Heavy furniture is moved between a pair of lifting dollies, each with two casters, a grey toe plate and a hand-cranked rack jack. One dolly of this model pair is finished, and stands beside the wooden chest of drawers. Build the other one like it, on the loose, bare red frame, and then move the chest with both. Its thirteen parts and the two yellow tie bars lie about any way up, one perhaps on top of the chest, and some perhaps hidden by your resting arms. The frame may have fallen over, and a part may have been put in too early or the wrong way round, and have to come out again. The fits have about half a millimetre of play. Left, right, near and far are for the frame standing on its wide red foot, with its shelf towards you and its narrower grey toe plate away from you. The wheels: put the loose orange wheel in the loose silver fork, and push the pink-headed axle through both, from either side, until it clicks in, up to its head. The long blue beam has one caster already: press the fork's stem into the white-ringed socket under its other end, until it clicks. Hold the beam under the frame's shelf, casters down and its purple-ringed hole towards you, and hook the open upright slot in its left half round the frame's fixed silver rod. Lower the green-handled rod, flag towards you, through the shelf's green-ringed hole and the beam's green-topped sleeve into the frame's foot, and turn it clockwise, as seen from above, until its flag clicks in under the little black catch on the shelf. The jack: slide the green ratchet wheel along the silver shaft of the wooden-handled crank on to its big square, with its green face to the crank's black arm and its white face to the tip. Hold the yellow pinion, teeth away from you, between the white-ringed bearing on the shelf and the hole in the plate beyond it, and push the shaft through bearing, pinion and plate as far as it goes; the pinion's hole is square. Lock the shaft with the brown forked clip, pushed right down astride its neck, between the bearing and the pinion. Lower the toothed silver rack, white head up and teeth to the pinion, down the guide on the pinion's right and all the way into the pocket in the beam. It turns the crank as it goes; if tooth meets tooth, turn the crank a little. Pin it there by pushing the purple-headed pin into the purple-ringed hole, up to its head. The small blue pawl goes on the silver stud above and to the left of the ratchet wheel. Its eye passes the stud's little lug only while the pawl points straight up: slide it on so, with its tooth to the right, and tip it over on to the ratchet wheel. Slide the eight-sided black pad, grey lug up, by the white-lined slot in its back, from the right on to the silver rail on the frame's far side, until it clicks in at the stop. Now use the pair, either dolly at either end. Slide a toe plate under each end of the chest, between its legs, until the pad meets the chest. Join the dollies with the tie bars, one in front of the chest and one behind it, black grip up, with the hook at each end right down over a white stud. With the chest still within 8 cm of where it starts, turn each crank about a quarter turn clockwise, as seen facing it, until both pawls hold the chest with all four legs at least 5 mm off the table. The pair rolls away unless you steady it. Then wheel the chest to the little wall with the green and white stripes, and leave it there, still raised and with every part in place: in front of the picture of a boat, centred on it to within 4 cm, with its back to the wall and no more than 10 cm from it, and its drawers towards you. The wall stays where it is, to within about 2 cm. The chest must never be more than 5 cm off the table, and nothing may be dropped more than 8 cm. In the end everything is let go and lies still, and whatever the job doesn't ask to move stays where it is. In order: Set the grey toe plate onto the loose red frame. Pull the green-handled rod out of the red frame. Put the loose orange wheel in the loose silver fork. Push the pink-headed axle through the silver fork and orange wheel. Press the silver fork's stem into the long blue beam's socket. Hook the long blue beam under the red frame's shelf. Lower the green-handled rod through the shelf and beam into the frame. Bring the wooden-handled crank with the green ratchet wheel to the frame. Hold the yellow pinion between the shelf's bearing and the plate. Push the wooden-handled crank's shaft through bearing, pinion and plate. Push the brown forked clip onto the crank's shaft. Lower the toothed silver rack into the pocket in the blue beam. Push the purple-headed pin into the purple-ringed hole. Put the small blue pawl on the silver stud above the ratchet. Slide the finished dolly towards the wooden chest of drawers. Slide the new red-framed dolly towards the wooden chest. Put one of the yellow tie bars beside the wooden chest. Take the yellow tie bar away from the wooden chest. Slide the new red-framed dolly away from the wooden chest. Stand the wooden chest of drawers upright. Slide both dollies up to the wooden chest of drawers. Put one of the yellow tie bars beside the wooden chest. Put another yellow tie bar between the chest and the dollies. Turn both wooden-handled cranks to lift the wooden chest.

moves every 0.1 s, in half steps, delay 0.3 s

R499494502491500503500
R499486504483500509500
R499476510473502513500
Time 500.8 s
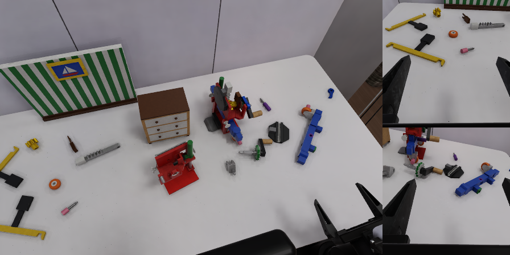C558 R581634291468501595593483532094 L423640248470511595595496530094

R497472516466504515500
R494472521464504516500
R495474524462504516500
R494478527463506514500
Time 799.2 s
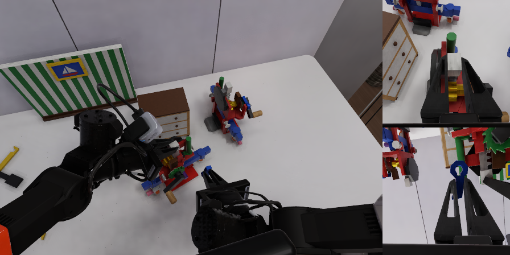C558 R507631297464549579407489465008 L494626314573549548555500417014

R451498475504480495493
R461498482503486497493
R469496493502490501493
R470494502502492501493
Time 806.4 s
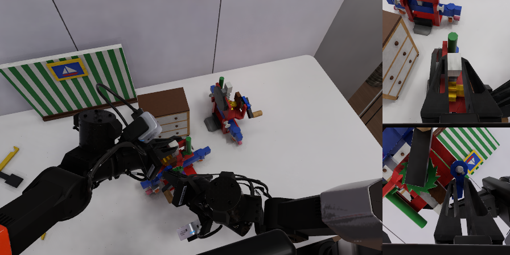C558 R487633300423533555441430460008 L494626314572549548555500417014

R502506499
R501504498
hold
hold
R501502498500500500514
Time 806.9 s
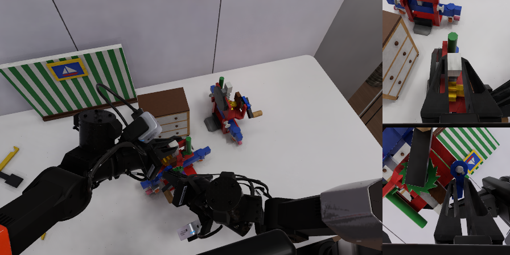C558 R487633300423533555441430460008 L494626314572549548555500417014

R501502498500500500514
R501502498500500500511
R499496498
hold
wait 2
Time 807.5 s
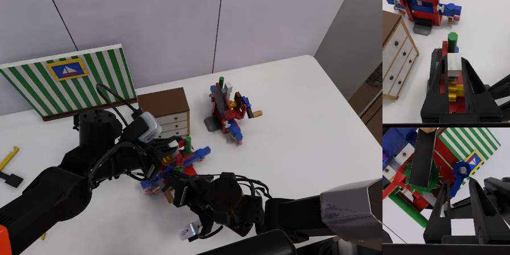C558 R488633300424533556441430460021 L494626314572549548555500417014

R514490489
R528484477
R543472490493506508520
R550464513487514515520
R551462538482520520511
R545462551478524525500
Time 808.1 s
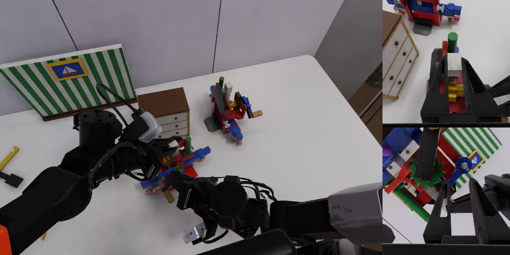C558 R492632297424533556441429463029 L494626314572549548555500417014

R542468554477524527500
R540472549478524525500
R538476547478524525500
R535478544478524525500
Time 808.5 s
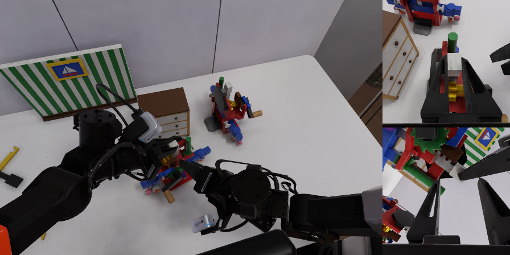C558 R501626306429531563449416483040 L494626314572549548555500417014

R532478541478524525500
R530480538478522525500
R530480538480522525500
R528482538480524525500
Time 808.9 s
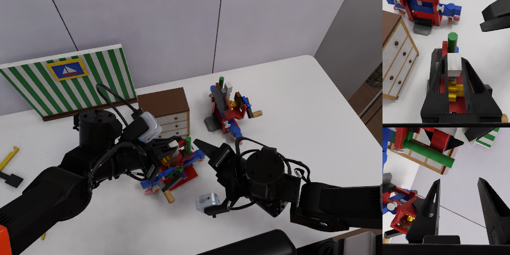C558 R508623314435531570462408506040 L494626314572549548555500417014

R525486535479524527500
R524486532479522527500
R524492532478522525500
R520492531478522525500
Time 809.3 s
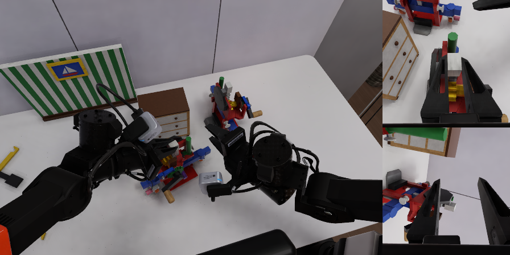C558 R513621321441531575482405525040 L494626314572549548555500417014

R518494530480522525500
R516494532480522525500
R516496532480522525500
R514496531479522527500
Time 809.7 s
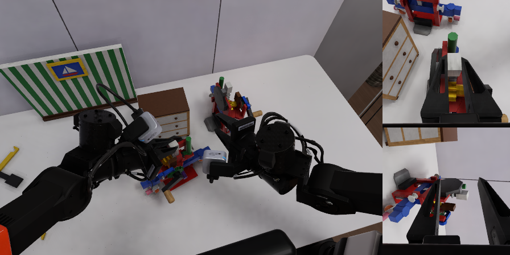C558 R517620326447533578502408540040 L494626314572549548555500417014

R512502529479522527500
R510502528480522525500
R510504528480522525500
R510502530479522527500
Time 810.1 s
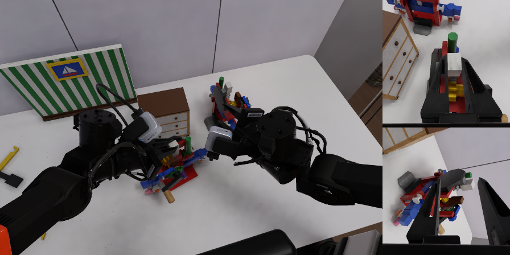C558 R520619332453534581530419551040 L494626314572549548555500417014

R510504530479522527500
R508504529480520525500
R508506529480520525500
R508506529479520527500
